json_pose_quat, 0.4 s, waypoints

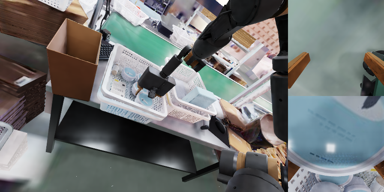R 550 -519 106, 7 2 -100, 62 78 6, 71. L 269 410 -401, 21 -1 -98, 0 -100 1, 72. Base. Head -49 54. Camera 330 -29 509, 33 -73 -60, -58 -66 48
{"right": {"position": [0.550, -0.519, 0.106], "rotation": [0.029, 0.327, 0.944, 0.022], "gripper": 0.071}, "left": {"position": [0.269, 0.410, -0.401], "rotation": [0.003, 0.994, 0.000, 0.106], "gripper": 0.072}, "base": [0.000, 0.000, 0.000], "head": [-0.850, 0.950]}

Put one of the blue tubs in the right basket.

{"right": {"position": [0.547, -0.518, 0.133], "rotation": [0.024, 0.328, 0.944, 0.023], "gripper": 0.059}, "left": {"rotation": [0.004, 0.994, 0.000, 0.106]}, "head": [-0.848, 0.949]}
